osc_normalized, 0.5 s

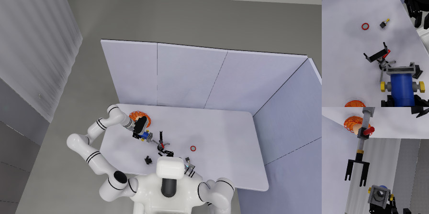R 223 43 274, 55 83 -1, -82 54 -20, 14. L 331 169 288, 9 -30 -95, -91 36 -20, 40. Camera -119 42 1399, 50 1 -86, 6 -100 2

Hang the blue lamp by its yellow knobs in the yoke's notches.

[-0.003, 0.003, 0.004, 0.001, -0.001, 0.005, 0.56, 0.024, -0.390, 0.018, -0.015, -0.048, 0.526, 0.16]
